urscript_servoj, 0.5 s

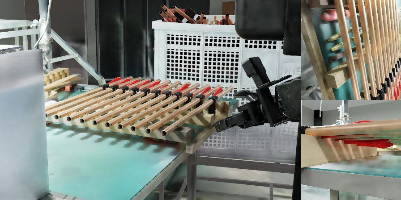R joints 44 -14 31 -73 -94 -16 65, 88 -115 26, 93 36 -1, 0 -1 -100, 82. L joints 72 21 -15 -95 -5 -39 14, 16 172 61, 83 -26 -50, -31 -95 0, 67. Camera -338 1277 412, 45 -86 -24, -88 -47 0
servoj([0.7607, -0.2489, 0.5454, -1.2747, -1.6433, -0.2782, 1.1297]) # right
rq_move(59) # right
servoj([1.2513, 0.3682, -0.2541, -1.6655, -0.0960, -0.6770, 0.2363]) # left
rq_move(94) # left

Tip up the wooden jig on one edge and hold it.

servoj([0.7273, -0.2716, 0.6022, -1.2829, -1.6865, -0.3146, 1.1181]) # right
rq_move(159) # right
rq_move(97) # left
